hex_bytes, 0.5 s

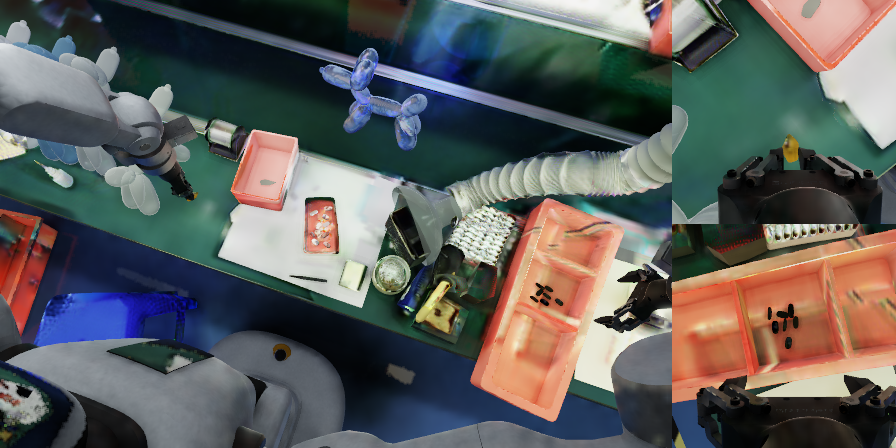R 543 816 124, -8 99 7, 63 0 77, 100. L -347 884 385, 1 100 0, 53 0 -85, 17. Camera 966, 0 94 33, 100 0 0

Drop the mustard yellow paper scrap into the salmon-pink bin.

8008008008008008000047DF80368E7FB7FC975D97
